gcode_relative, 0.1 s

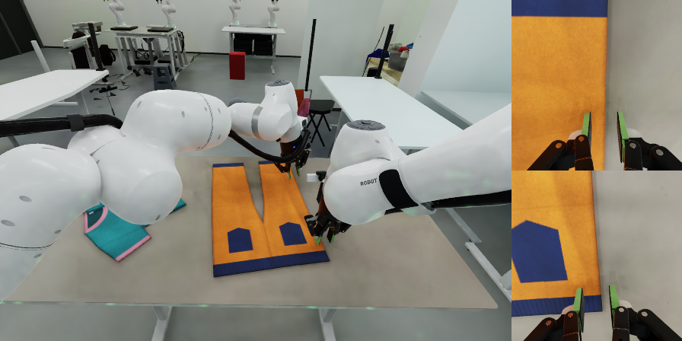R 331 -203 34, 0 0 -100, 16 -99 0, 34. L 614 -157 35, 4 -25 -97, 16 -95 25, 29. Camera -76 6 578, 79 -3 -61, -1 -100 3

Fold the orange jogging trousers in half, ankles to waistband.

T1 G91 G1 X-0.4 Y0.0 Z-2.0 A0.0 B0.0 C0.0 S34.2
T2 G91 G1 X0.1 Y0.2 Z-1.8 A0.0 B0.0 C0.0 S29.4
